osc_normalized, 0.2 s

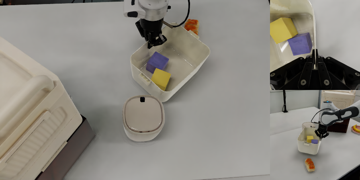R 551 148 123, 5 4 -100, -73 -69 -6, 3. Camera 1060 75 864, -40 2 -91, 0 100 2

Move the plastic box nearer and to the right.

[-0.001, -0.002, 0.000, 0.000, 0.000, 0.000, 0.99]
